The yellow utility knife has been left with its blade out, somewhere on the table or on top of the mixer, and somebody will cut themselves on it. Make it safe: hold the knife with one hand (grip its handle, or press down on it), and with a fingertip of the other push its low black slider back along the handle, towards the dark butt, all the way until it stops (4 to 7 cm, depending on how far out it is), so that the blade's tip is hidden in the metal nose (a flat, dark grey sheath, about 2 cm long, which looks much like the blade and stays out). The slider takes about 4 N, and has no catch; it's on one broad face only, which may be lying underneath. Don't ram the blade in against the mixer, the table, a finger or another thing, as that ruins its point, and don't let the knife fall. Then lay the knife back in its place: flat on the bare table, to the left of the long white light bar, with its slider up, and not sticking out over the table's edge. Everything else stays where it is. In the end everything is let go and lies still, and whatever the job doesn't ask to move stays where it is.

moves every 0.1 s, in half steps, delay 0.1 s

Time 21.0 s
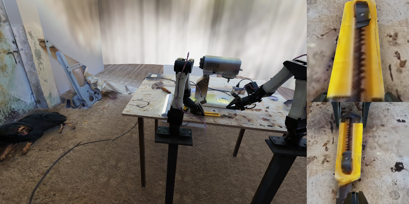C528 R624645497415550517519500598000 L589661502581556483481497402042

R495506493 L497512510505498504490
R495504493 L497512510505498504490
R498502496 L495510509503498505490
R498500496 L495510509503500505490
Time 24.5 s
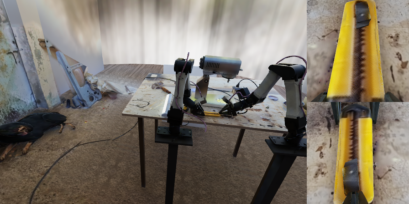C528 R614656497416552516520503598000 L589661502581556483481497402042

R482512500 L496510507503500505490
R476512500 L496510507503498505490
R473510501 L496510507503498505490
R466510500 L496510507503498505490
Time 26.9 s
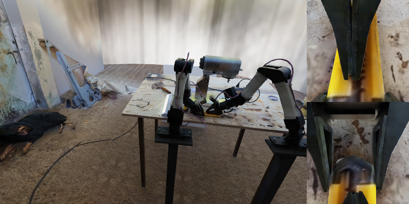C528 R593657502415550517520501598000 L589661502581555483481498402042

R504516493 L496508505
R505516494 L496508505
R504516493 L496508505
R504514493 L496508505
R504514493 L496508505500498506490
R504514493 L496508505
R504514493 L496508505
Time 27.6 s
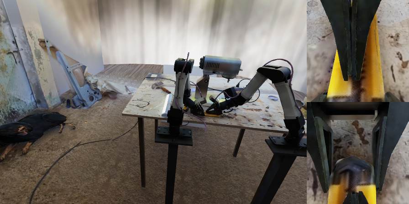C528 R592657502415550517520501598000 L589661502581555483481498402042

R507494492495498496500 L498508506
R509474492495498496500 L496508505500498506490
R540468487495498496500 L495508506500498506490
R567462484 L495508506500498506490
R563462485 L496508505
R560466491506498502500 L496508505
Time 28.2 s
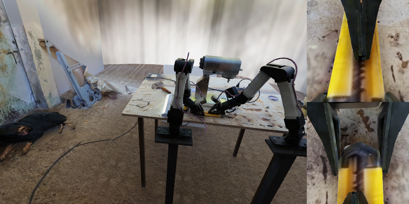C528 R598657499418555515521505598000 L589661502582555483481498402042

R549466492510496506500 L496508505
R547468488509494508500 L496508505
R534470495509496508500 L496508505500498506490
R531472495508496507500 L496508505
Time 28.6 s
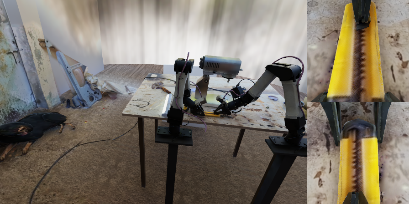C528 R605656498418555515522506597000 L589661502582555483481498402042

R528474495509496505500 L496508505
R531474495509496505500 L496508505500498506490
R528474495509496505500 L496508505
R520472496508496507500 L496508505500498506490
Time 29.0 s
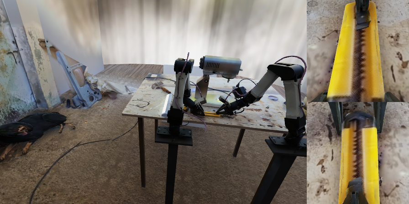C528 R609656497418555515521505598000 L589661502582555483481498402042

R520472496508498507500 L496508505500498506490
R520470496508498507500 L495508506500498506490
R521470497509498505500 L495508506500498506490
R518468497509498505500 L496508505500498506490
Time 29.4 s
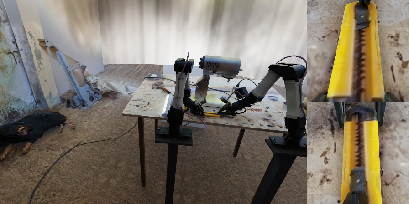C528 R612656495418555515521506597000 L589661502582555483481498402042

R513464500510496506500 L496508505500498506490
R509464502510496506500 L496508505500498506490
R506464505510496506500 L496508505500498506490
R505464507511496509500 L496508505
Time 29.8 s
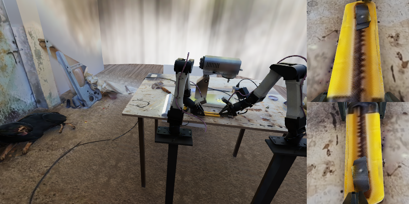C528 R613657495418556514521507597000 L589661502582555483481498402042

R505464507511498509500 L496510505500498506490
R502462507511498509500 L496508505500498506490
R499464507511496509500 L496508505500498506490
R495470506509496508500 L496508505500498506490
